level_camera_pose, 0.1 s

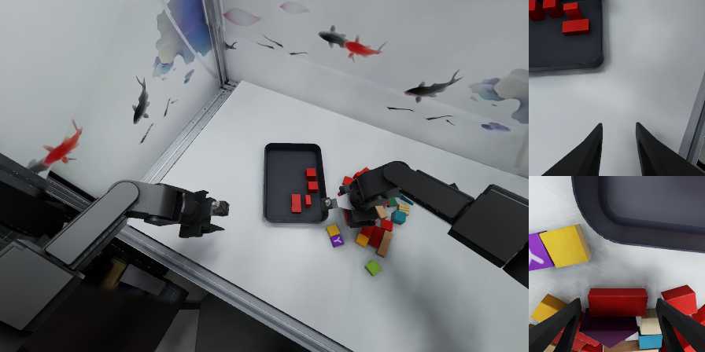R 250 653 242, -1 100 1, -9 -1 100, 74. L -110 570 187, 57 82 6, -4 10 -99, 32. Base. Camera 682, 0 87 49, 100 0 0
R563663310499600501491499600074 L473643297557582506496510401032 B500500500

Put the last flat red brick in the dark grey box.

R562664310499600501491499600075 L473643297557582506496510401034
